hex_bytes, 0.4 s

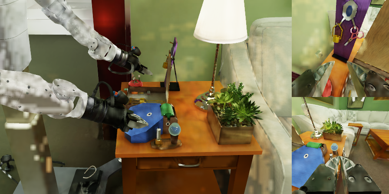R -7 546 783, 85 47 24, 27 1 -96, 7. L 15 581 1304, 77 55 31, 41 -7 -91, 36. Camera 681, 0 49 87, 100 0 0

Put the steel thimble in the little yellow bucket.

800800800800800800EFE58B9C676CBB14E85C9BE7
